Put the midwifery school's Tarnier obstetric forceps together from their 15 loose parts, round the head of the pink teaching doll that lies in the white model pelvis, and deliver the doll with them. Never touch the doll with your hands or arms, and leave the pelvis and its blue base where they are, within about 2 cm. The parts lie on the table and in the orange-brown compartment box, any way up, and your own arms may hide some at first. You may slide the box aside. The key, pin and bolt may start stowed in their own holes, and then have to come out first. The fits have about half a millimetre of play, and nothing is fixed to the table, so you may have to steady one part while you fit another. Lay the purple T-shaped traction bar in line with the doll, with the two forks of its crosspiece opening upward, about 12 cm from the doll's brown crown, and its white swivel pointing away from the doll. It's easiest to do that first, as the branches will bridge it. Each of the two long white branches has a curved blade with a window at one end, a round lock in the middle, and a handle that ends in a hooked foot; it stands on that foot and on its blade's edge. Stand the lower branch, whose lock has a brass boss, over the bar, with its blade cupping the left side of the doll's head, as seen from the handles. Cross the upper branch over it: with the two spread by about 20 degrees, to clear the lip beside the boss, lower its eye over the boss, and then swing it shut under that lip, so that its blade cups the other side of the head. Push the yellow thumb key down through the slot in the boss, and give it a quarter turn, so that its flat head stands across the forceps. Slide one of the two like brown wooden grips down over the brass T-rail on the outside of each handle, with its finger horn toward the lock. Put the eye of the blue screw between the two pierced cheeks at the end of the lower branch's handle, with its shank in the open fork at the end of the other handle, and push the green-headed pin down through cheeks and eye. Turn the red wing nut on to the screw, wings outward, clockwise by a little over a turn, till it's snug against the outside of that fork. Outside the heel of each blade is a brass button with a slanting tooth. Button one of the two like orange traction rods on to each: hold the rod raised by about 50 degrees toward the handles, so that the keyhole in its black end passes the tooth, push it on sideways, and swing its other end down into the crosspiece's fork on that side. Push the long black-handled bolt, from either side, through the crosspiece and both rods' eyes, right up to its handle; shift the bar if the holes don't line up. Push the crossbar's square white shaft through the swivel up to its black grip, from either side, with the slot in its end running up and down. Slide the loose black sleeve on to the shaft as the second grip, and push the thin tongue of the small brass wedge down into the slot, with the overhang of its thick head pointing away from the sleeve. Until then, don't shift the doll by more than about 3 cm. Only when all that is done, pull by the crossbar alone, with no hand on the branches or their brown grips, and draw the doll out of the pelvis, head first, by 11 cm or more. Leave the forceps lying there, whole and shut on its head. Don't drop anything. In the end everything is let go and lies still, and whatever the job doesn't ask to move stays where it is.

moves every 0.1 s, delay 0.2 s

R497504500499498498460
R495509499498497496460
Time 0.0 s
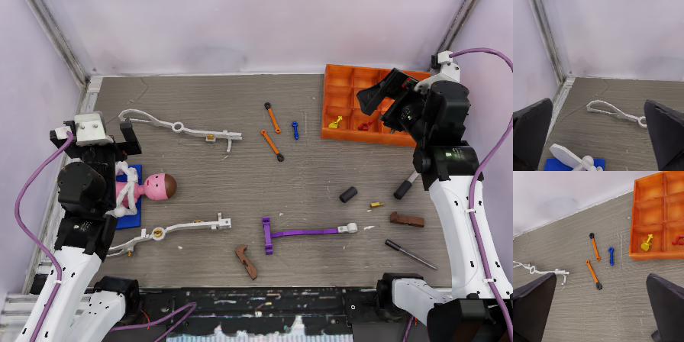C561 R563660385482529594586550501089 L421658371484486598598508517090

R488520497496492492460
R482530496494487488477
R475540493492482484483
R472544491491479482493
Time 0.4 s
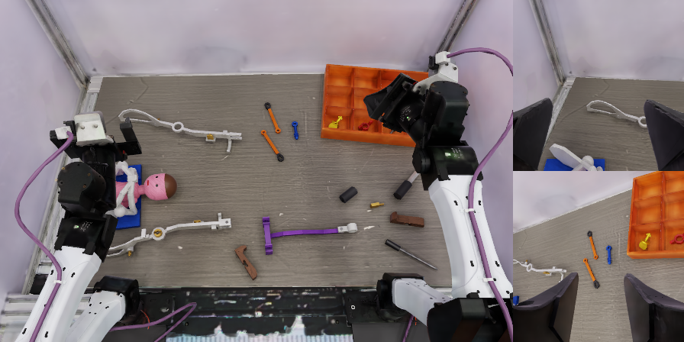C561 R562663384480532593589546503035 L421658371484486598598508517090

R472544487492478481500
R472542485493477481500
R473541483494476482500
R474540483494476482500
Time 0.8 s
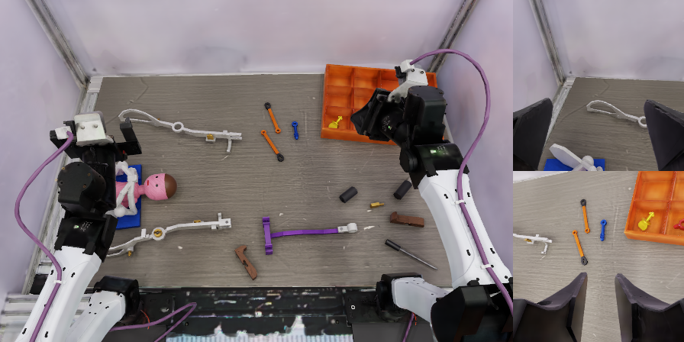C561 R554676382469544584593532517029 L421658371484486598598508517090

R475540481495475483500
R475539480495474483500
R476538478495474484500
R477536477496473484500
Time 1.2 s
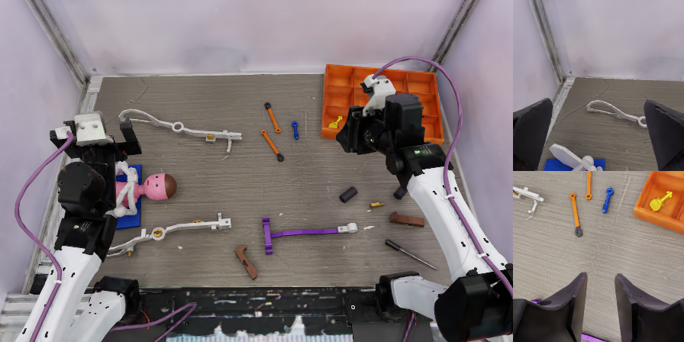C561 R547686378461553575592520533029 L421658371484486598598508517090

R478536475496473485500
R479536474496473486500
R480535473496472487500
R481534472496472487500
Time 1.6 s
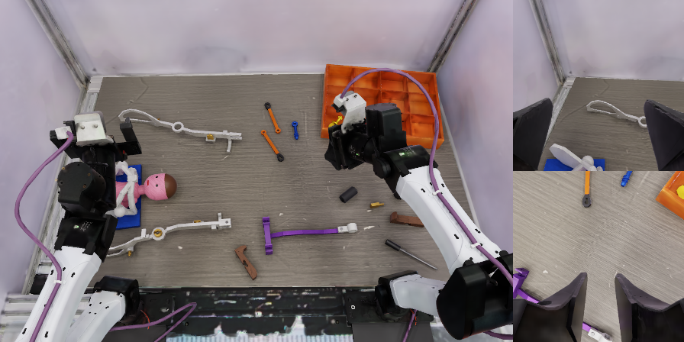C561 R541696371454563562584509554029 L421658371484486598598508517090

R481533470496471488500
R482532469496471488500
R483531467496470489500
R485531466496470490500
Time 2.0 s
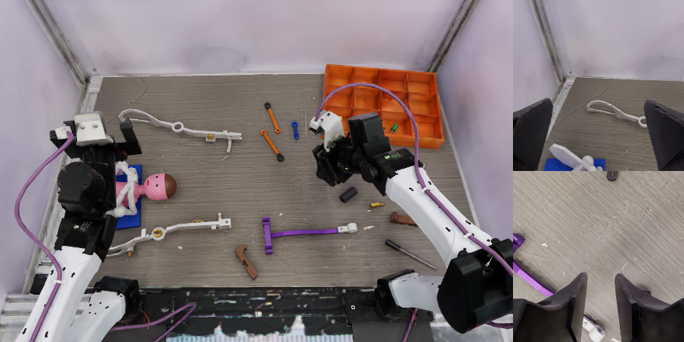C561 R535707363448572546566500575029 L421658371484486598598508517090

R486530465496470491500
R487530464496470492500
R488528463496470492500
R489527463496470493500
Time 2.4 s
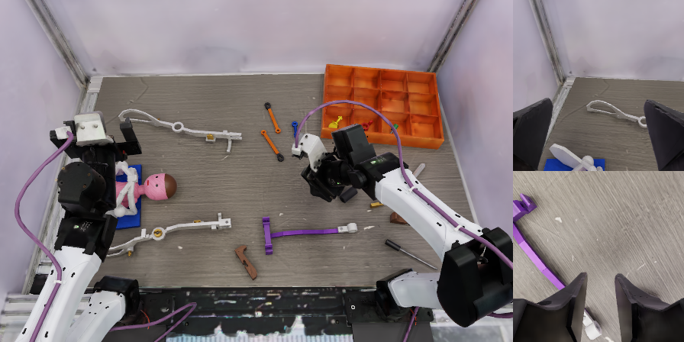C561 R531715355446579530545496589029 L421658371484486598598508517090

R492519471496477495500
R493518472496479496500
R494516473496480497500
R494516472496480497500
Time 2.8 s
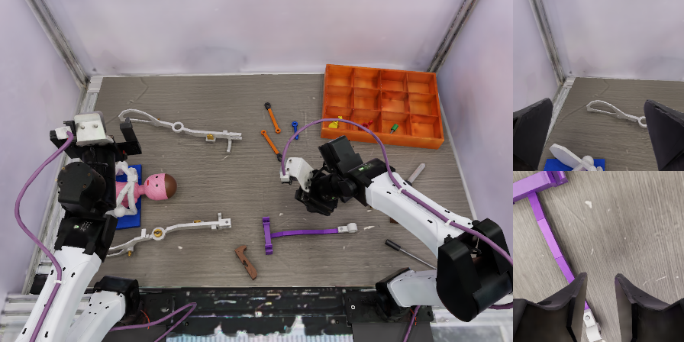C561 R529721348446583517523495597029 L421658371484486598598508517090

R496513476495484498500
R497511478495486499500
R497510479495488499500
R497510478495488499500
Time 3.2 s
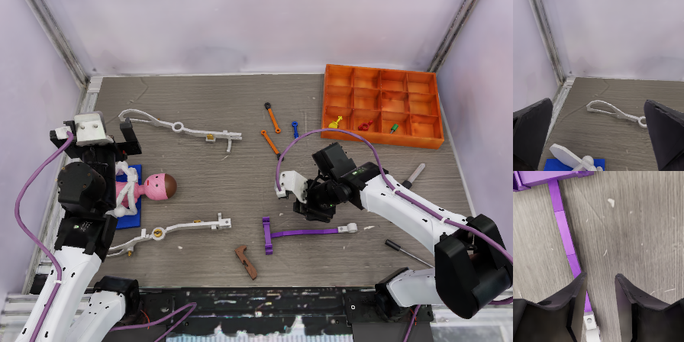C561 R528724343447584509509495599029 L421658371484486598598508517090

R497511478494489499500
R498510479494489499500
R498510479494489499500
R498509479495489499500
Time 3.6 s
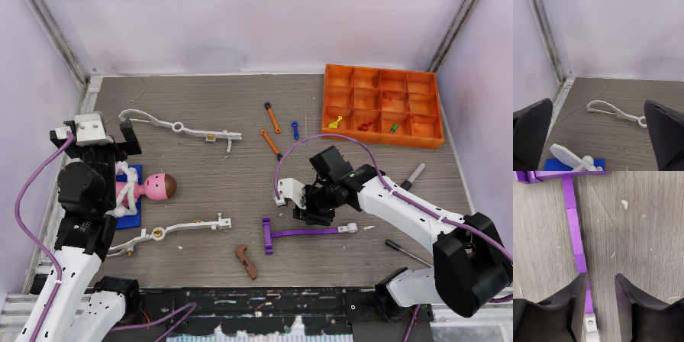C561 R527726341448585505502495600029 L421658371484486598598508517090

R498507481495492500500
R498506483495494500500
R499504486495496500500
R499503487495496500500
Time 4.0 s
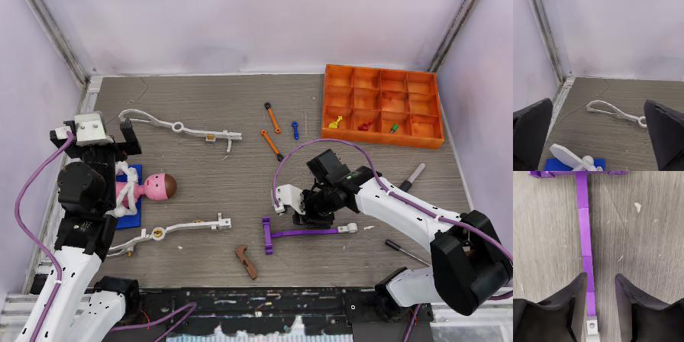C561 R527728338449586501495495600029 L421658371484486598598508517090

R499503487495497500500
R499503487495497500500
R499503489495497501500
R500502492496498501500
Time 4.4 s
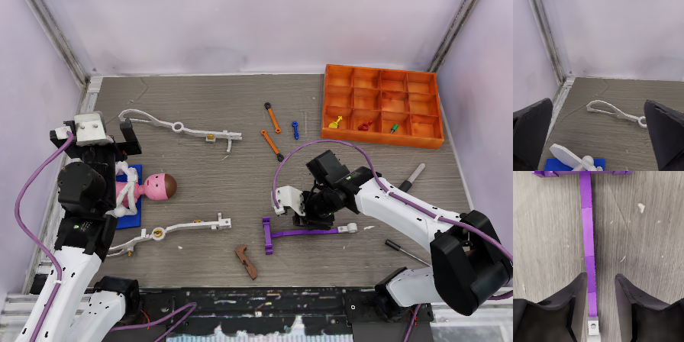C561 R527728337449586500493496600029 L421658371484486598598508517090

R500502495
hold
hold
hold
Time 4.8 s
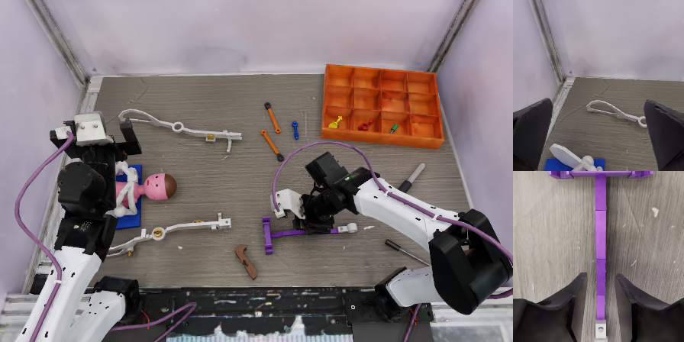C561 R527728335448586495491500600029 L421658371484486598598508517090

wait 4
R497507502500501499500
R494513502
R492515502
R490514503
R490510505503502500500
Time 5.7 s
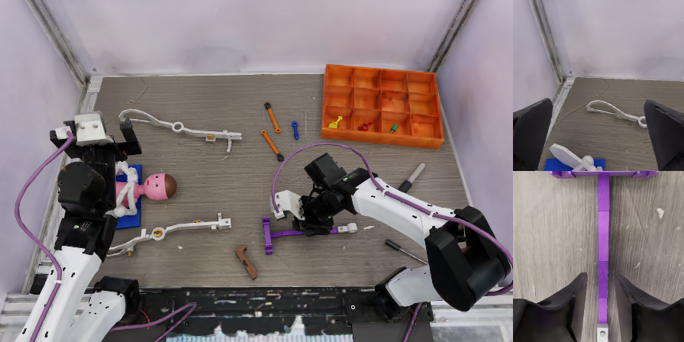C561 R526732334450586493490503600029 L421658371484486598598508517090

R490508506504502500500
R491508506503502500500
R493505507503502500500
R494506507503503499500
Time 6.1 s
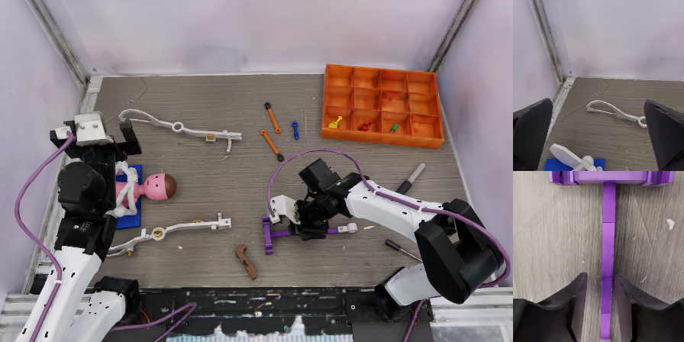C561 R524735333449586492490503599029 L421658371484486598598508517090

R494506506503503499500
R495506505503502499500
R496505506503502499500
R498502506503502499500
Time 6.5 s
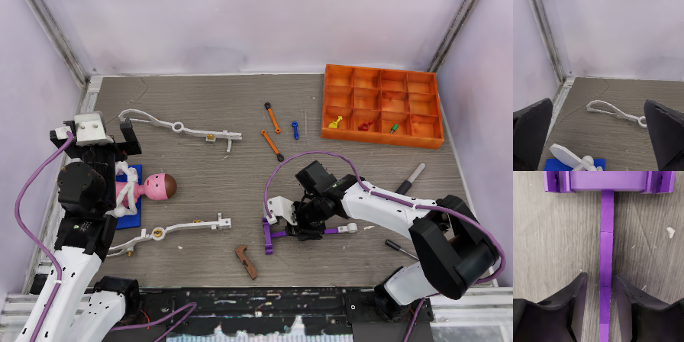C561 R523737334449586493490503599029 L421658371484486598598508517090

R498501506503502499500
R499500505503502499500
R499500505503502499500
R499500504502502499500
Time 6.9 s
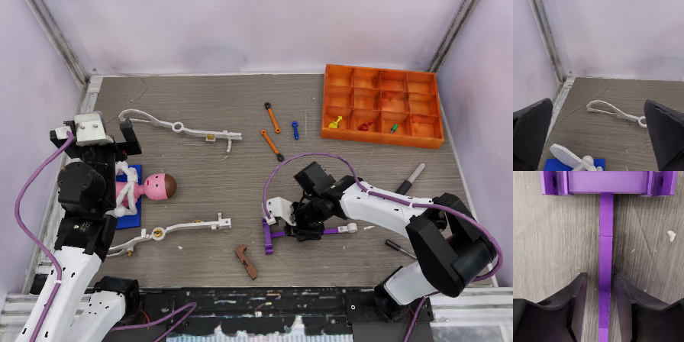C561 R522737334449586493490502599029 L421658371484486598598508517090

R500500503
R500500502
hold
hold
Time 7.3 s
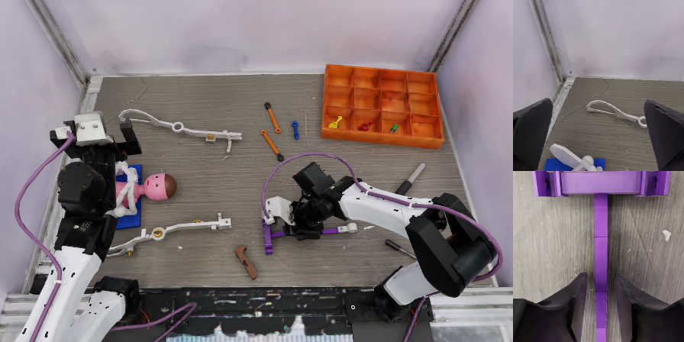C561 R522738335450586496492500600029 L421658371484486598598508517090

R500500500500500500471
R500500500500500500471
R500500500500500500483
R500499500500500500490
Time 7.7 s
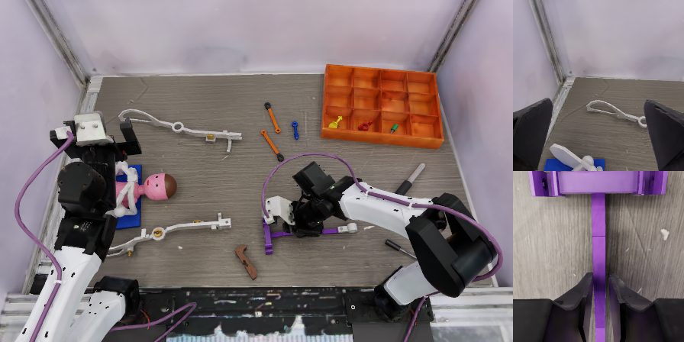C561 R522738335450586496492500600014 L421658371484486598598508517090

R500500500500500500490
R500500500500500500490
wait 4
R500497500
R500494500
R494487506
R489479513
R480476524500499501490
R473477533
